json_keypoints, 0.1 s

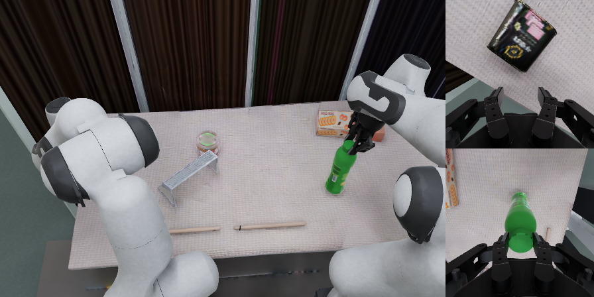R 415 -307 247, -3 24 -97, -100 2 4, 37. L 502 524 80, 0 0 -100, -85 -53 0, 55. Camera -263 142 1229, 58 -5 -81, -9 -100 0
{"right": {"points": [419.2, -336.3, 363.5, 443.5, -307.6, 246.0, 386.7, -306.3, 248.4]}, "left": {"points": [502.4, 523.9, 200.3, 470.2, 504.3, 80.3, 534.1, 543.8, 80.2]}}

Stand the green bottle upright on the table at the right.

{"right": {"points": [412.5, -339.0, 357.2, 423.5, -308.2, 241.3, 403.3, -307.9, 241.2]}, "left": {"points": [502.3, 523.8, 200.4, 470.2, 504.1, 80.4, 534.0, 543.7, 80.3]}}
